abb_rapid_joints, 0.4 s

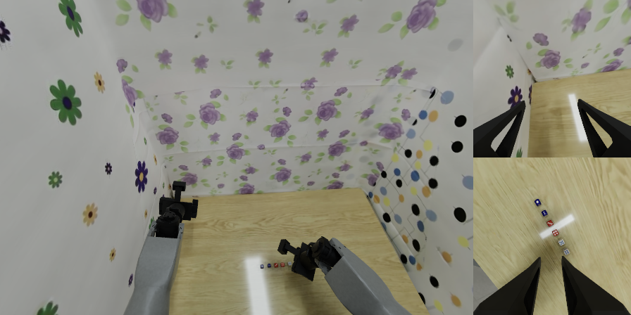R joints 6 -29 26 99 34 -47 59, 404 -156 86, 11 24 -96, 89 -45 -1, 35. L joints -5 8 -1 -98 0 41 1, 605 275 209, 79 6 -60, -4 -99 -14, 89. Torso joints -100. Base. Camera 156 60 930, 69 0 -73, 0 -100 0
T_ROB_R: MoveAbsJ [5.6,-28.5,25.6,99.4,34.0,-47.3,59.1], vmax, fine, tool0;
T_ROB_R: g_MoveTo 34.7;
T_ROB_L: MoveAbsJ [-4.9,8.5,-0.9,-98.1,-0.1,40.6,0.6], vmax, fine, tool0;
T_ROB_L: g_MoveTo 88.9;
Set_torso [-100.0];
Set_base [0.0,0.0,0.0];

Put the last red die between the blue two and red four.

Stop;
